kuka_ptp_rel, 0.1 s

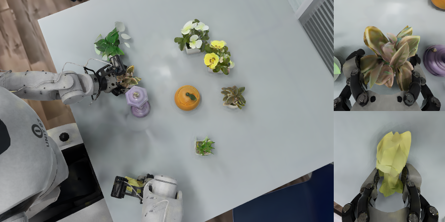R joints 19 -56 -62 -102 -78 -34 -10, 266 -194 19, -28 21 -94, 60 80 0, 44. L joints 106 -74 -71 -108 78 21 -24, 379 208 27, 82 -1 -58, -1 -100 1, 84. Camera 348 -233 1191, 10 22 -97, 91 -41 0

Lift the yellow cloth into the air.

R: PTP_REL {A1 0.99, A2 0.29, A3 0.05, A4 -0.71, A5 0.18, A6 -0.44, A7 -0.05}
R: GRIP(0.0)
L: PTP_REL {A1 0.23, A2 0.07, A3 0.00, A4 -0.20, A5 0.06, A6 0.05, A7 -0.03}
L: GRIP(88.0)
